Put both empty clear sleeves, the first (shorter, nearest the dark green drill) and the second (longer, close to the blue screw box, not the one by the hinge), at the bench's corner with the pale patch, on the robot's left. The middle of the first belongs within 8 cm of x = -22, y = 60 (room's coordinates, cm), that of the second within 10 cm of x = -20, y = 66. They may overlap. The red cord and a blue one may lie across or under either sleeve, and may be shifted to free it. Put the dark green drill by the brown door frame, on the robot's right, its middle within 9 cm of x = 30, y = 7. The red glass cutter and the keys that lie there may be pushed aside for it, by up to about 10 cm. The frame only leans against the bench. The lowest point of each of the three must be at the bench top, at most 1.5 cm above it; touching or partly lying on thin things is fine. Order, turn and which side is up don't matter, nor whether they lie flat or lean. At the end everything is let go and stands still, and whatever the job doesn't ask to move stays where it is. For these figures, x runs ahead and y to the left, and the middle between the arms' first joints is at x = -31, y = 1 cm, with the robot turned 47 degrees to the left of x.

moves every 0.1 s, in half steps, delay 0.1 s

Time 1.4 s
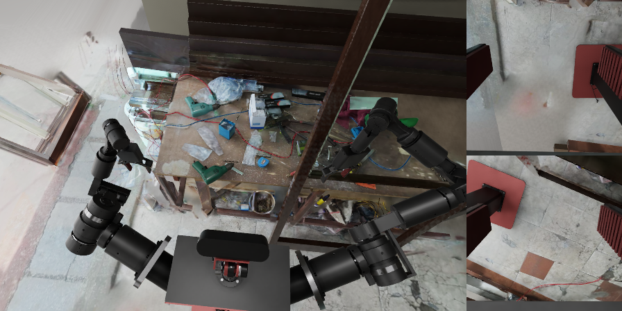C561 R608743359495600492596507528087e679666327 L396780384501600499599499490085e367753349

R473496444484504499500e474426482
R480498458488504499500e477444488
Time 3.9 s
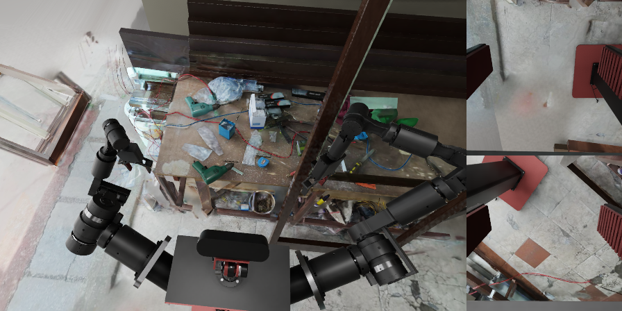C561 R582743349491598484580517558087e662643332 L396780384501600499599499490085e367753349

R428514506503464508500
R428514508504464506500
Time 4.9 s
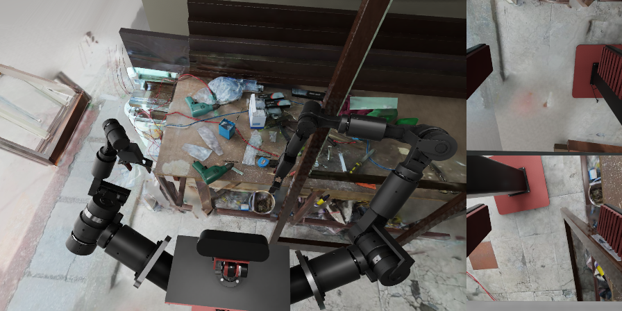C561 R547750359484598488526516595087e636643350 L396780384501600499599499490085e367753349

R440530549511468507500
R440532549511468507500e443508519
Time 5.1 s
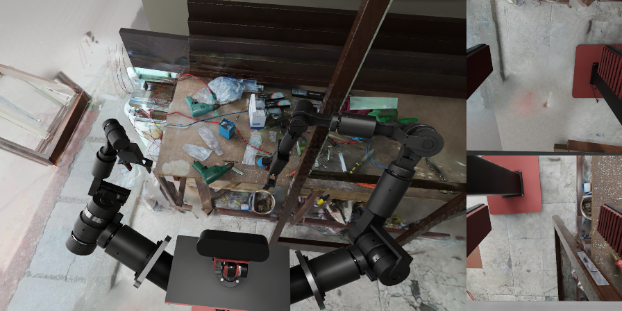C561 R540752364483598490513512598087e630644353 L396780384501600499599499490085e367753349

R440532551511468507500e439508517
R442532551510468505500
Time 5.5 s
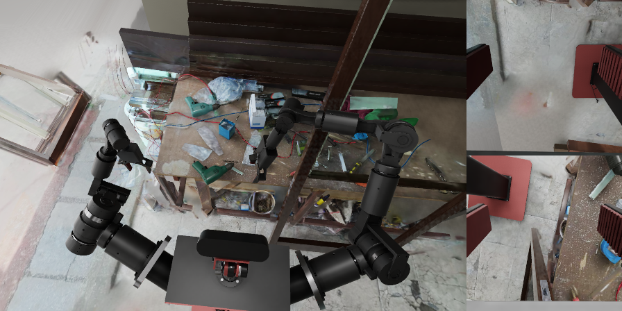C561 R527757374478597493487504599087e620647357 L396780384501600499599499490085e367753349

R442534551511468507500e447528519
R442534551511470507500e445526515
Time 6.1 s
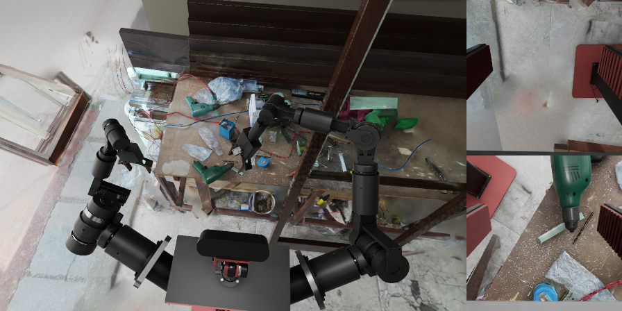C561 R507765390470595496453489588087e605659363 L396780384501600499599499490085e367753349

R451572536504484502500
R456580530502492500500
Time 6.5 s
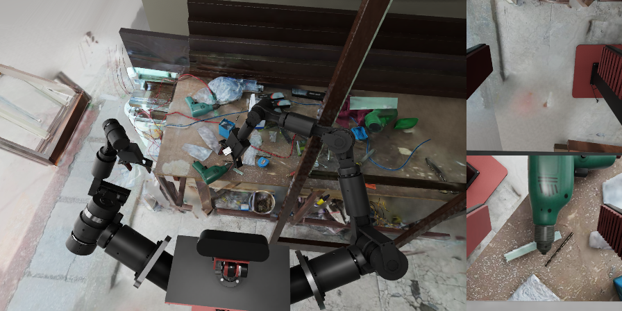C561 R496778397468595495444485582087e594671365 L396780384501600499599499490085e367753349

R493530509
R500514504
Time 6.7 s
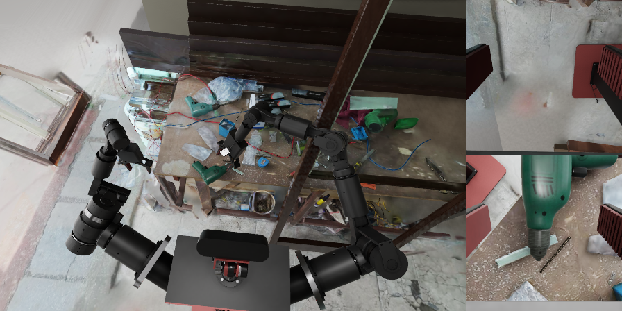C561 R494781398469595496444485581087e590674365 L396780384501600499599499490085e367753349

R506508501
R506506501
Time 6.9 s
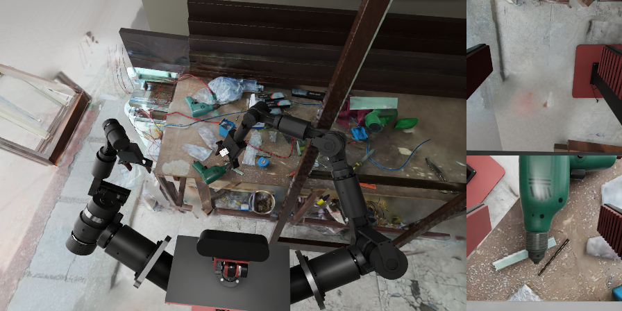C561 R493781398468595496444485581087e590675365 L396780384501600499599499490085e367753349

R506508501
R506508503
R506508503
R506508501
R506506501
R506506501
R506508503
R506508503
R506508501
R500520498
R492532497
R481554492500504498500
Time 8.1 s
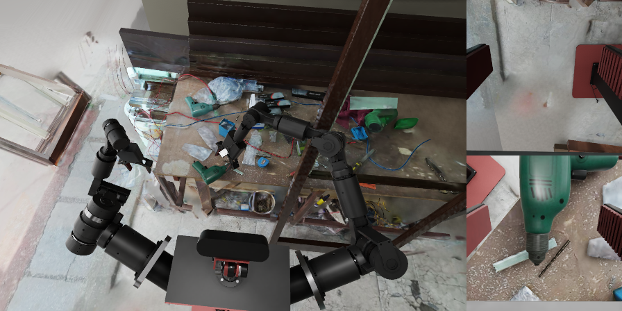C561 R493783397469595495443485581087e589676365 L396780384501600499599499490085e367753349

R473570490500506498500
R477576490
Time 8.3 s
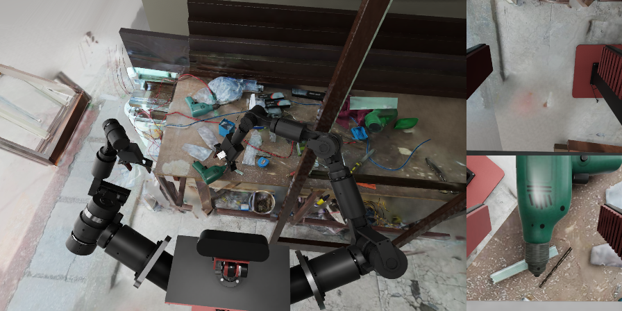C561 R490788396468595496445485582087e586679365 L396780384501600499599499490085e367753349

R481574494
R490562497
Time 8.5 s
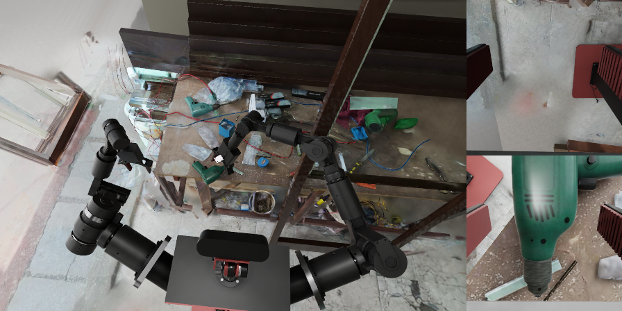C561 R487795396468595496446486583087e583683365 L396780384501600499599499490085e367753349

R492552497
R494544501
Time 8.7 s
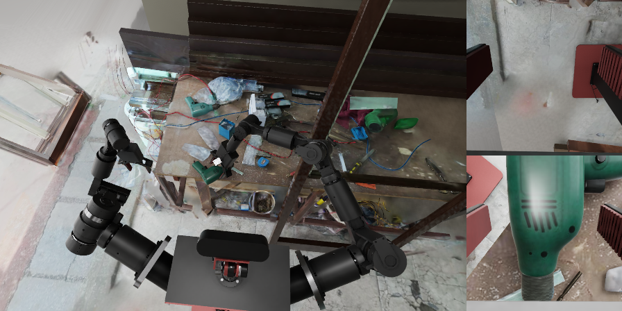C561 R485800395468595496446486583087e581687364 L396780384501600499599499490085e367753349

R496540500
R502526500500500496460
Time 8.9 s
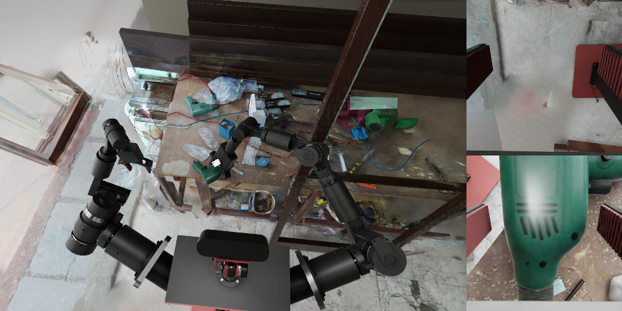C561 R484804395468595496446486583087e579691363 L396780384501600499599499490085e367753349

R504512500500500496460
R506508499500500498460
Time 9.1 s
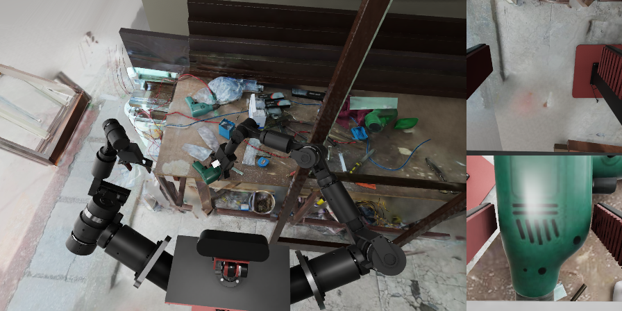C561 R484805395470595496446487583072e578692363 L396780384501600499599499490085e367753349

R506508499500498498460
R504506502500498498460
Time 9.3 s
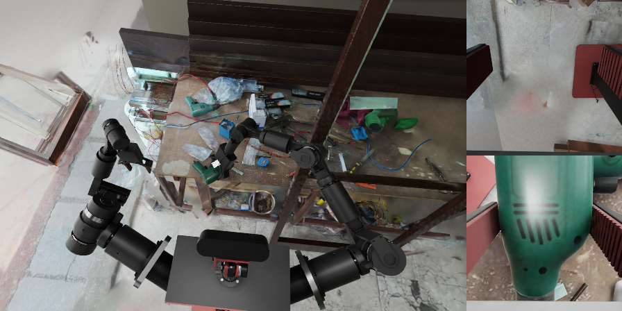C561 R484805395470595496446486583072e578692363 L396780384501600499599499490085e367753349

R504508502500500500460
R506506501
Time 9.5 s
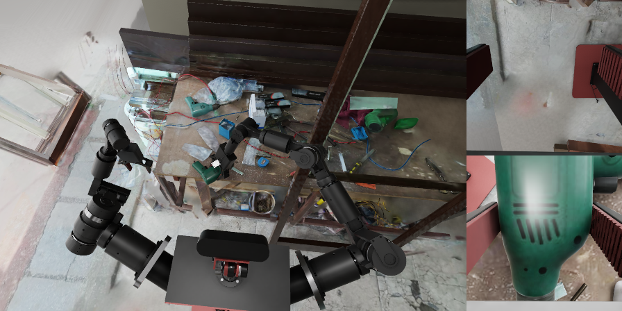C561 R484805396470595495446487583072e578692363 L396780384501600499599499490085e367753349

R506506501
R504506502
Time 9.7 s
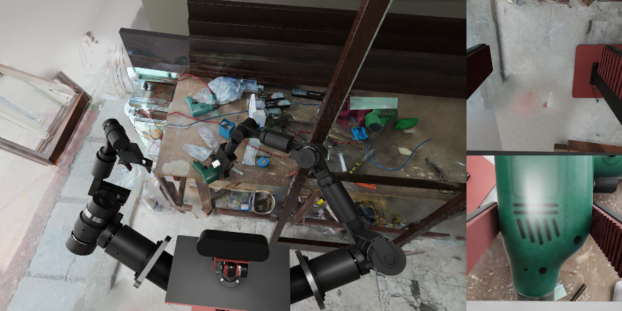C561 R484805396469595496446486583072e578692363 L396780384501600499599499490085e367753349

R506508501
R506508501
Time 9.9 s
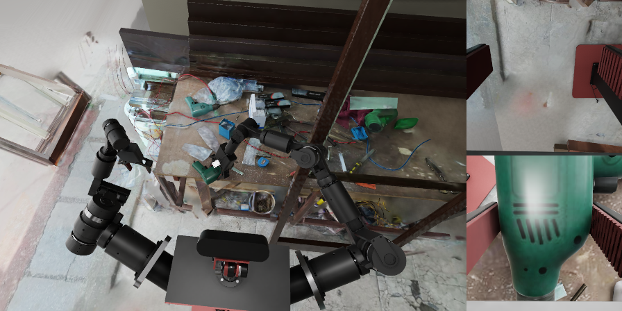C561 R484805396469595496446486583072e578692363 L396780384501600499599499490085e367753349

R506506501
R506506501
R506506501
R506508501
R504508502
R504504500
R504504500
R502504502
R504506502
R504504502
R504504500
R504504500
R504504502
R502504502
R504506500
R506490499
R508474499
R510450501
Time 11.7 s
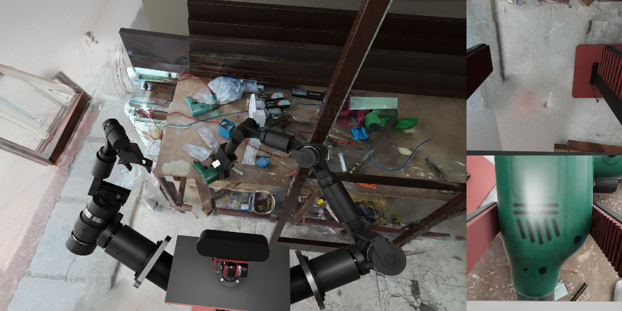C561 R486804394471595495445488583072e579690363 L396780384501600499599499490085e367753349

R508432503502500498490
R506438503
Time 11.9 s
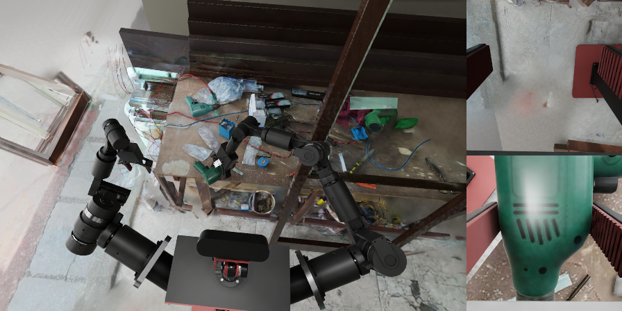C561 R486800394471596495445488583072e580687364 L396780384501600499599499490085e367753349

R504454502
R502476502
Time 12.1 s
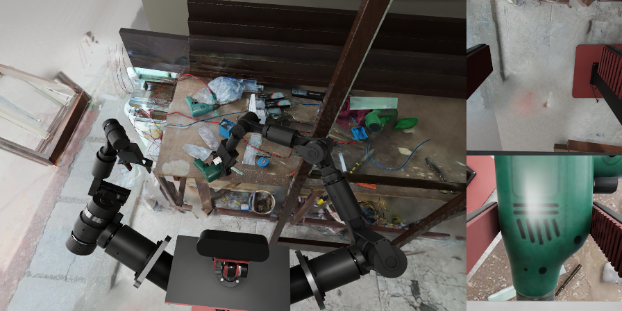C561 R487794394471596495445488583072e581683364 L396780384501600499599499490085e367753349

R502492504
hold
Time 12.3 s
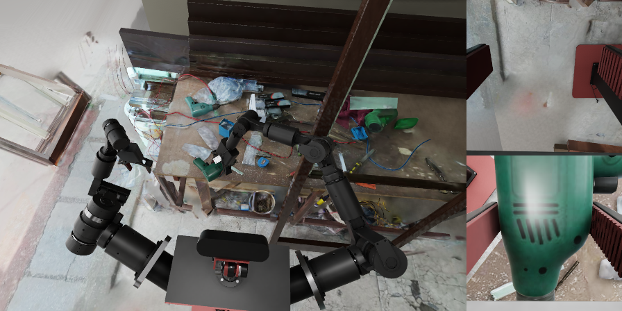C561 R487792394471596495445487583072e581681364 L396780384501600499599499490085e367753349

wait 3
R509490493
R521478486502504500490
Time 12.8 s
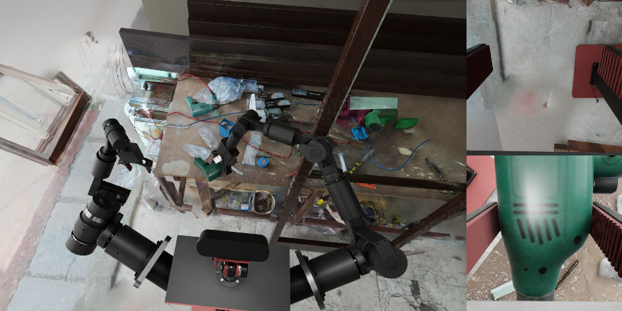C561 R488791394471596495445488583072e582680364 L396780384501600499599499490085e367753349

R538454475
R551436466502504500490
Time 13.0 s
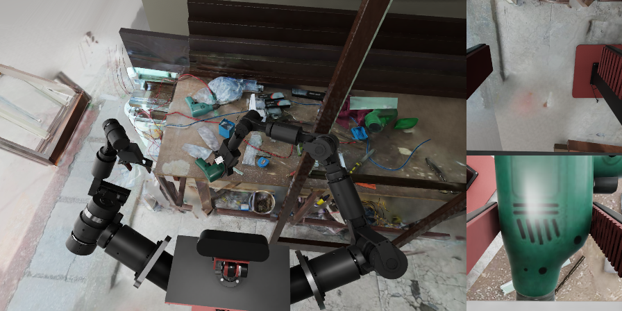C561 R490789392472596496447487584072e585675364 L396780384501600499599499490085e367753349

R563424459502506500490
R567420456504506500490
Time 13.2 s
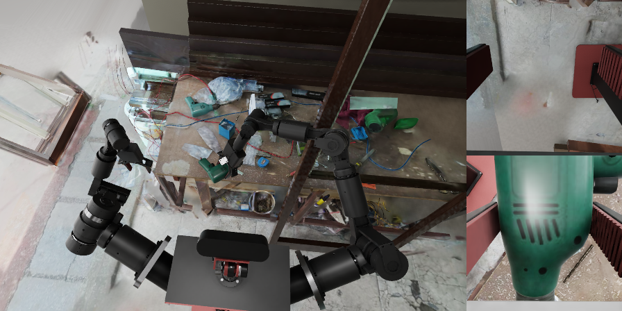C561 R498780386472596497449487585072e594665363 L396780384501600499599499490085e367753349

R571420456504506502490
R574424454502504502490
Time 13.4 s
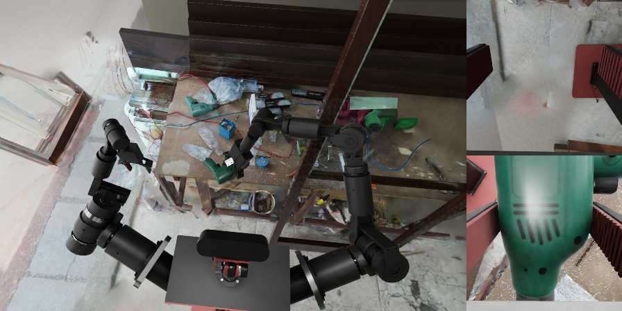C561 R503775382472596499451487586072e600658362 L396780384501600499599499490085e367753349

R582430453e583426465
R584434453498500500490e583436461
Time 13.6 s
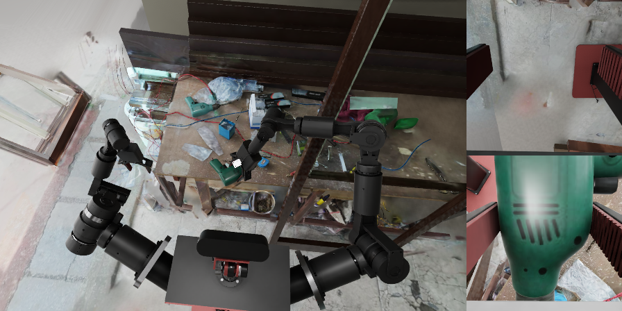C561 R513766376471596499452486587072e611649358 L396780384501600499599499490085e367753349

R588442452496500498490
R590448454496498498490
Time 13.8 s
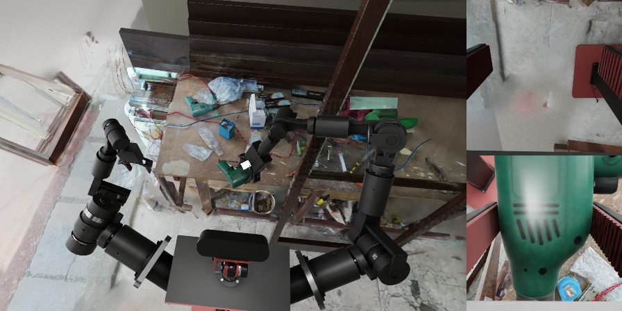C561 R520761372472596498452488587072e617644355 L396780384501600499599499490085e367753349

R592454454494496499490
R592458454492496499490
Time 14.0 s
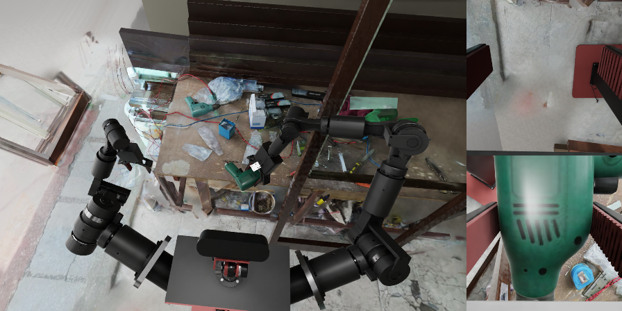C561 R532756366473596495451491587072e629642351 L396780384501600499599499490085e367753349

R594460454492496501490
R594460452492494501490
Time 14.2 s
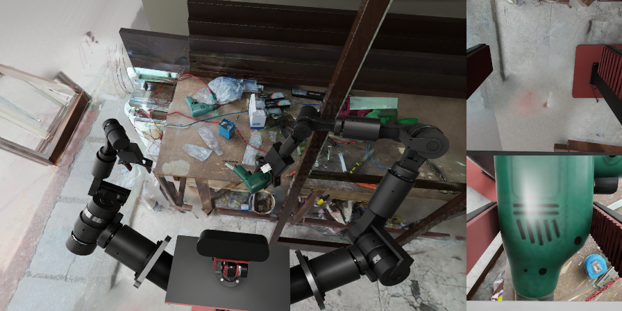C561 R539753362474596493450493586072e637642349 L396780384501600499599499490085e367753349

R597462456494494501490
R597464460494494499490
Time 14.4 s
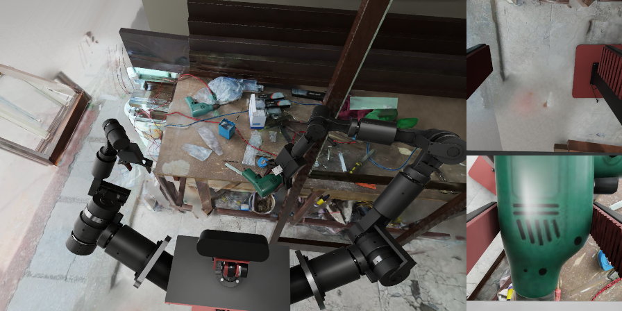C561 R549749357474596490448495585072e647644345 L396780384501600499599499490085e367753349

R601470465494494499490
R604474471496494500490e600576467
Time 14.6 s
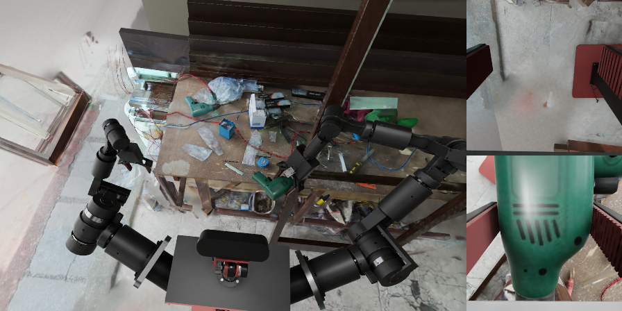C561 R560746353476596487445498584072e657648341 L396780384501600499599499490085e367753349

R605482479498492500490e598594468
R605486483498490502490
